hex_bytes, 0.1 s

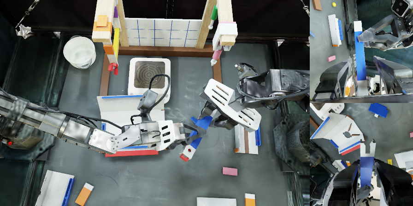R 133 600 181, -37 93 1, 80 32 -51, 26. L 105 593 141, 91 36 21, 38 -92 -5, 48. Camera 836, 0 93 36, 100 0 0

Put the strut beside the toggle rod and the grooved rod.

800800800800800800CE67FF804800800800800369
